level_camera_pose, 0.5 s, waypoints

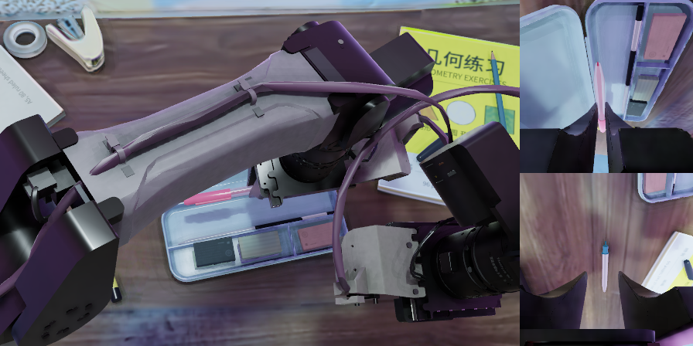R 218 625 166, -27 96 12, -8 -14 99, 39. L 40 643 271, -6 99 11, 20 12 -97, 8. Camera 699, 6 91 41, 100 -6 0
R554656291473596512492486599039 L510661318494599511520512403008

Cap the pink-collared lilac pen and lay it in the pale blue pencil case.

R553656291471595510491486599040 L510660318494599512520513403000
